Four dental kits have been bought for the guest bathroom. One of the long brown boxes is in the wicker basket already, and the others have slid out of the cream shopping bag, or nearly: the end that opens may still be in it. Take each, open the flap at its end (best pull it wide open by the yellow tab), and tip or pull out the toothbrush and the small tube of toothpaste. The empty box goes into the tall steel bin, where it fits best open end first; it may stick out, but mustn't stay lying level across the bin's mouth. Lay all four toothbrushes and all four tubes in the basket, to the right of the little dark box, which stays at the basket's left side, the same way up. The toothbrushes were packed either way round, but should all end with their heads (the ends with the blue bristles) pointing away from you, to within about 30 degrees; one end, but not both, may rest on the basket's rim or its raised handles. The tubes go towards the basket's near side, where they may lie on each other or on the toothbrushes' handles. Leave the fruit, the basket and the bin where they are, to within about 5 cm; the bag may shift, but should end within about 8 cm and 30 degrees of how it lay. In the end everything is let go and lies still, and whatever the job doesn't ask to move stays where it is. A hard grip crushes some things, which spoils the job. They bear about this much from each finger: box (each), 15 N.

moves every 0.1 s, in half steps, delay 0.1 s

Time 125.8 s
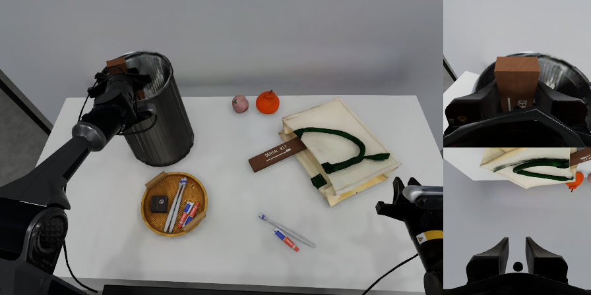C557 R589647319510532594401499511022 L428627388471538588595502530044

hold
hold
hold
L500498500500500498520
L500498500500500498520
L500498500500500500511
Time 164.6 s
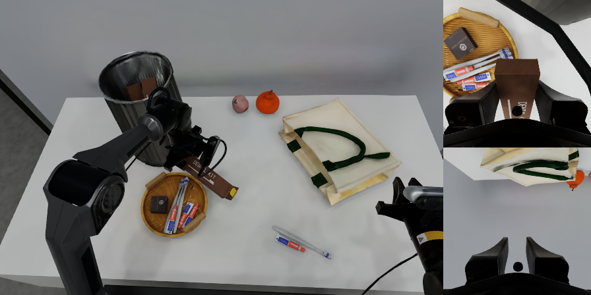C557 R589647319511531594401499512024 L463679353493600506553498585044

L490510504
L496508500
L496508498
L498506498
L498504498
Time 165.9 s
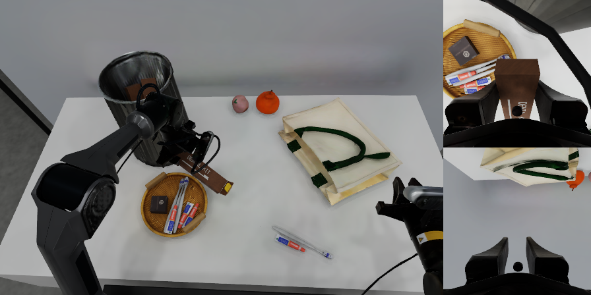C557 R589647319511531594401499512024 L460671354493599513552492585044

L487334529562486497500
L490336535564486495500
L490336539564488495500
L484334541564488495500
L482326545564490497500
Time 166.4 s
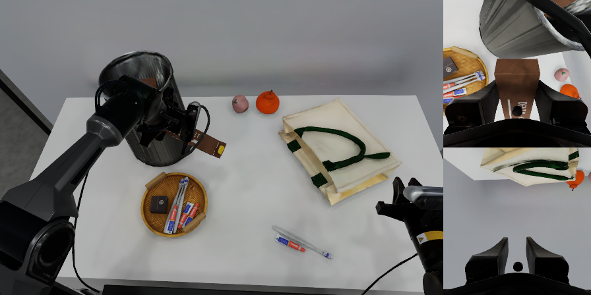C557 R589647319511531594401499512024 L455640360490586549543459580044

L472320545564490501500
L464320542564490505500
L448326541561490513500
L436330539557490521500
L412348542548486542500
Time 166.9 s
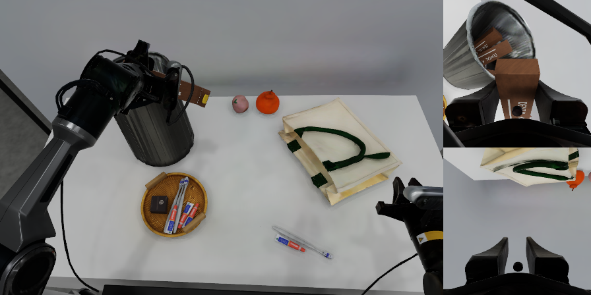C557 R589647319511531594401499512024 L448608369482560578542433562044

L392364547539480556500
L399428559516482575500
L413494570494482586500
L459566572474492581500
L497606570465502572500
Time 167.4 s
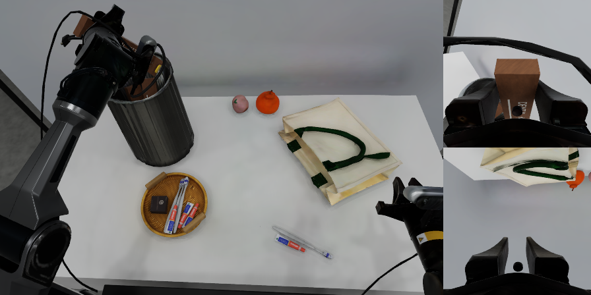C557 R589647319511531594401499512024 L429593381453535581563449558044

L531620557465510556500
L554628543464516544500
L563614529472518531500
L563598517477518523500
L549566510485514515500
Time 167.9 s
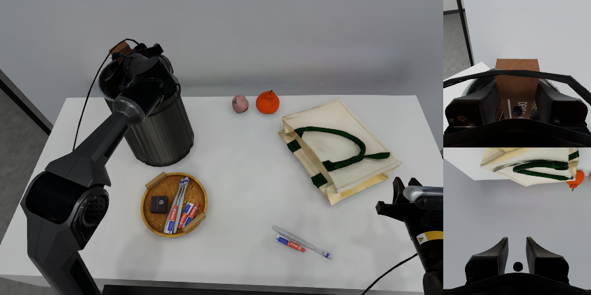C557 R589647319511531594401499512024 L434619391446537575578488562044

L542546508491514510500
L532526506494510506500
L526512505498510504500
L522506503500508502500
L520502503500508502500
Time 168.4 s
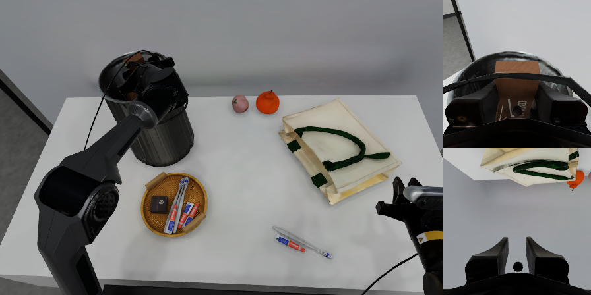C557 R589647319511531594401499512024 L438627392446539575580496560044

L520502503500508502500
L520502503500508502500
L518502501
L512500501
L508500500
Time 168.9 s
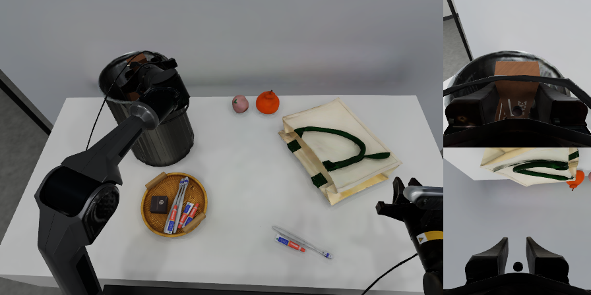C557 R589647319511531594401499512024 L439627392448539576582498557044

L504498500
hold
hold
hold
hold
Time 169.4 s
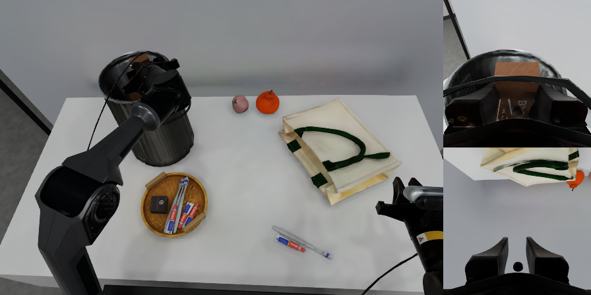C557 R589647319511531594401499512024 L440627392449539577583498556044

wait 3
L498498500500498500520
L498498500500498500520
L498498500500498500510
L496496500
L513484487502502498500
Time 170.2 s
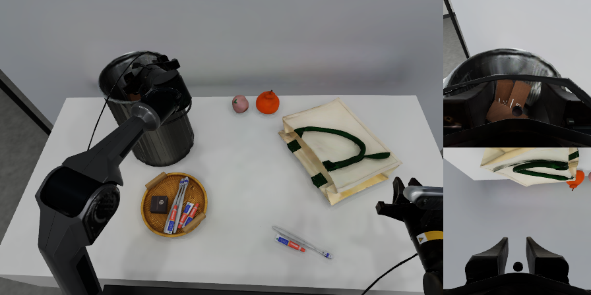C557 R589647319511531594401499512024 L441628392449539577583497556063

L529470475502506498500
L565466445499514488500
L590470417495518482500
L609506405487518475493
L615536404480518469493
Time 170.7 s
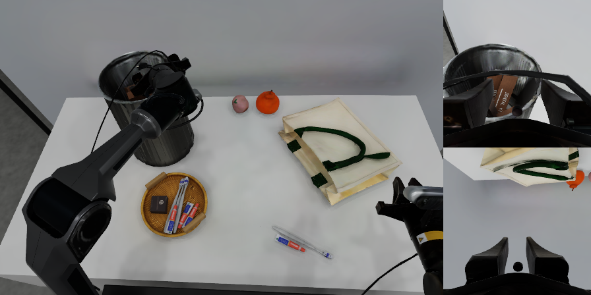C557 R589647319511531594401499512024 L453622383460543581586489549062

L612570410474512465494
L608588415472508463500
L602598417468502464495
L600602417468500464500
L598604419466496466500
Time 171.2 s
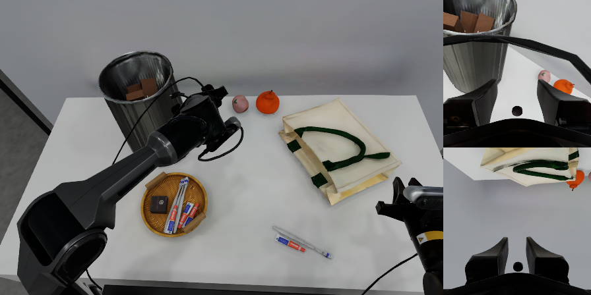C557 R589647319511531594401499512024 L477634365480563575586474545052

L598614419462494470500
L602618419461492472494
L602616417459490472494
L606610415461488474495
L608602417461486474500
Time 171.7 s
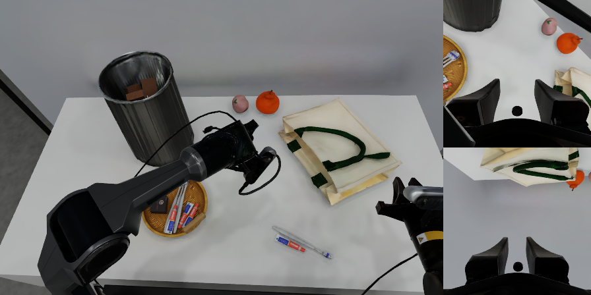C557 R589647319511531594401499512024 L498655348492583555577470556045

L612596418461484476495
L614594418461484478500
L614590416461484482495
L612588412461482484500
L612586410459482486495
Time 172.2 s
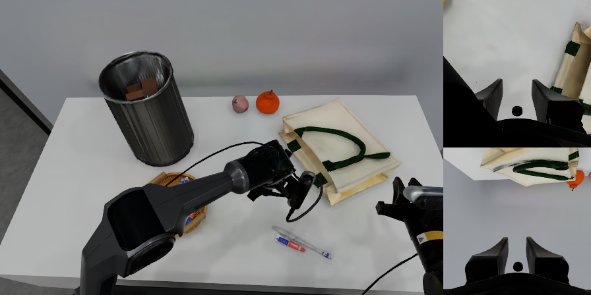C557 R589647319511531594401499512024 L522674331503595532566474571038

L610586410459480488500
L604584411459480488500
L600584411459480490500
L575568428466484494500
L553552443472488495500
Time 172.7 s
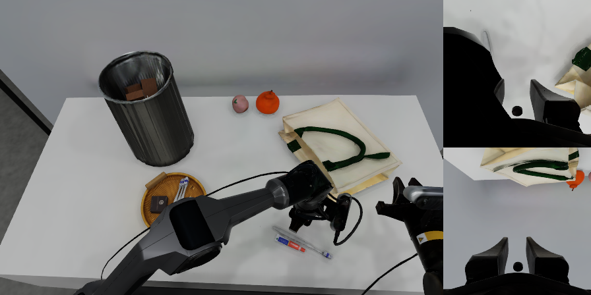C557 R589647319511531594401499512024 L545691314510599507554488584034

L524530467484492499500
L509516486492496500500
L502508494
L498506496
L498506496
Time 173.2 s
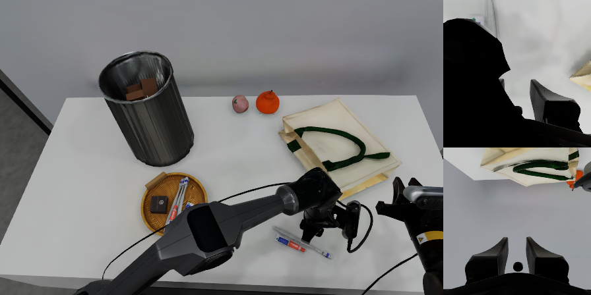C557 R589647319511531594401499512024 L550695309512599500550494586034

L496508496
L496506496
L498504496
hold
hold
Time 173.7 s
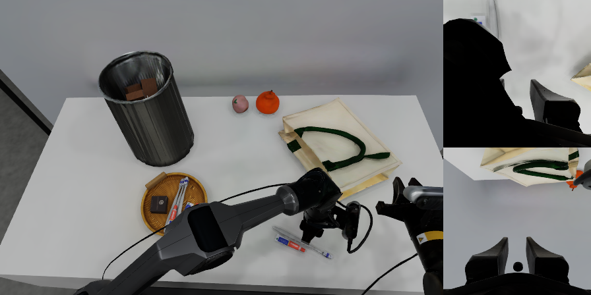C557 R589647319511531594401499512024 L550696309512599499550495587034

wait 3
L502510490498500502500
L503520480
L508540460496500506500
L511556441496500506500
L509566447496500506500
L508568462
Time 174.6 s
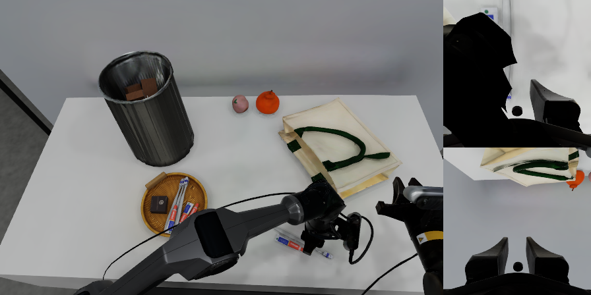C557 R589647319511531594401499512024 L550702302507600496550499587034

L505558484
L504546496
L504526502
L504512502
L504504502
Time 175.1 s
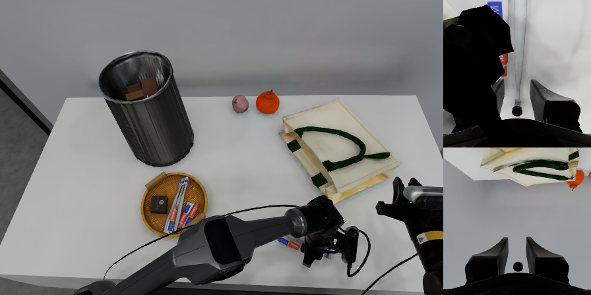C557 R589647319511531594401499512024 L551712298506600496550501587034

L504502502
L504502502
L504502502
L502502500500500500472
L500502500500502500472
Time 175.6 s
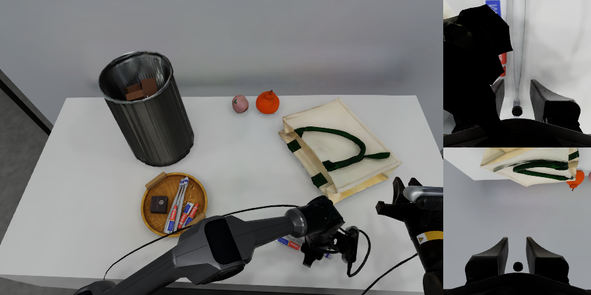C557 R589647319511531594401499512024 L551712298506600496550500587027

L500500500500500500487
hold
hold
hold
L502498500500502500506
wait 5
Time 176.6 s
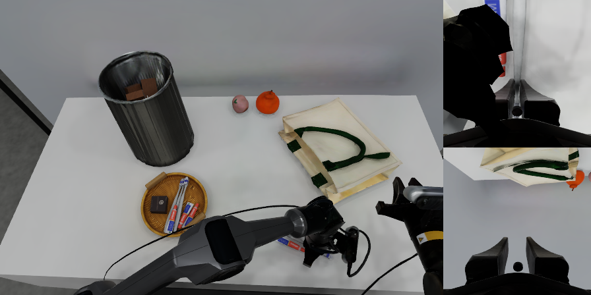C557 R589647319511531594401499512024 L551713298507600496550500587006

hold
hold
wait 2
L498482500
L498464500
L488430505500492500500
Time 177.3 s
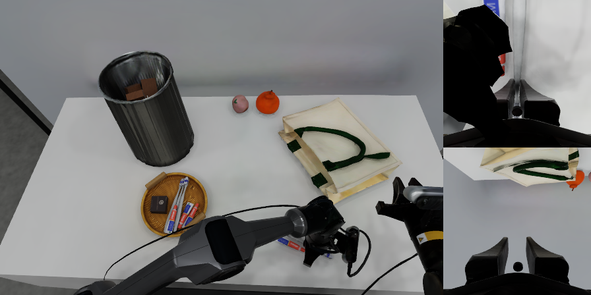C557 R589647319511531594401499512024 L551712298506600496550501587006

L483396511502486500500
L444392535502460500500
L403408555500438504500
L366448575498418506500
L354478591500408506500
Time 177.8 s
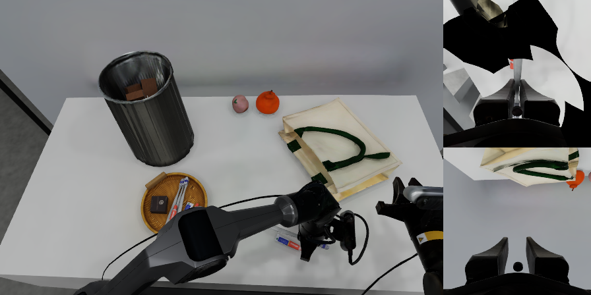C557 R589647319511531594401499512024 L542695301505600495531503595006

L350498593502406504500
L350506589504408502500
L350504583506410500500
L350500581506410498500
L350492579508410496500
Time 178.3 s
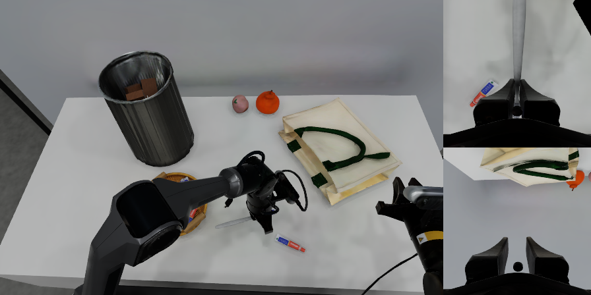C557 R589647319511531594401499512024 L511694318503600498467502594006

L348488578510410496500
L345486574512410493500
L343488570514410493500
L343496570516410491500
L343504570518412491500
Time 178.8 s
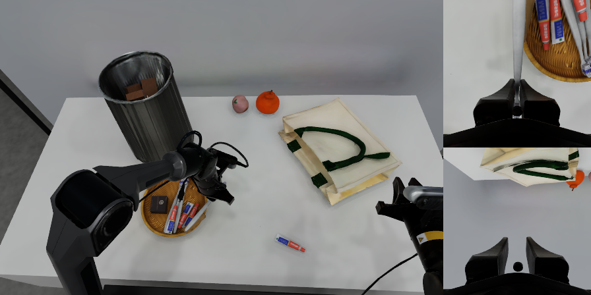C557 R589647319511531594401499512024 L480693333504600506417500556006

L379526556516432493500
L412544540514452495500
L455554520510474498500
L476564507504488500500
L488554499
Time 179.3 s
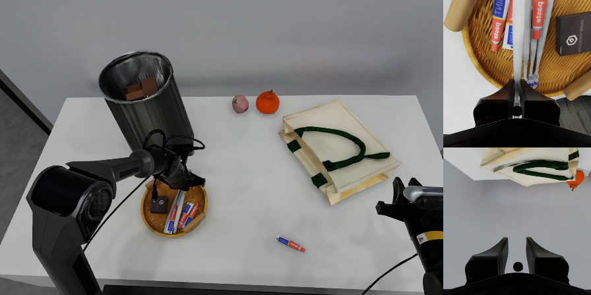C557 R589647319511531594401499512024 L460699343504599517402500519006

L490540498
L492524496
L492514496
L492508494
L490508494
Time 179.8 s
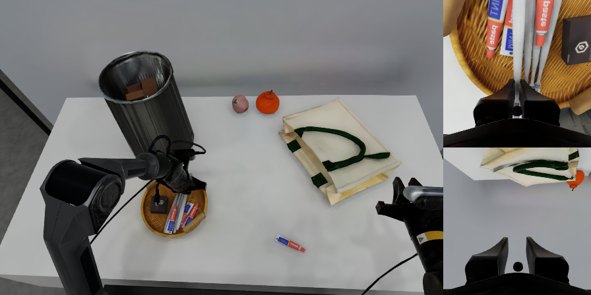C557 R589647319511531594401499512024 L460705343503598517402500519006

L490508494
L490508494
L492506496
L496504498
hold
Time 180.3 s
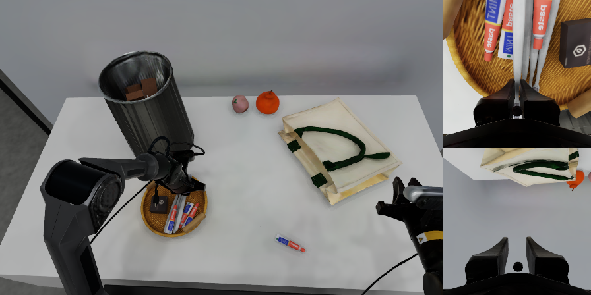C557 R589647319511531594401499512024 L459705342503598517402500518006

hold
hold
L500500500500500500514
L500500500500500500509
L500482500
